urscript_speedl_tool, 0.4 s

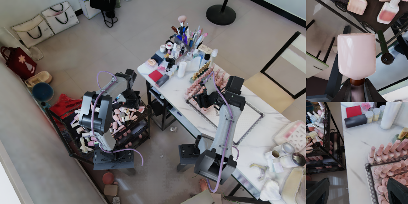R 222 733 420, -44 67 60, 84 7 54, 65. L -96 880 420, 28 95 -12, 26 5 96, 13. Camera 1067, -1 89 46, 100 1 0

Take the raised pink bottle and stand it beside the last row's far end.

speedl(in_tool([-0.033, -0.033, 0.025, 0.20, 0.14, -0.19]), a=5) # right
rq_move(72) # right
speedl(in_tool([-0.108, 0.032, 0.007, 0.05, -0.19, 0.15]), a=5) # left
rq_move(255) # left
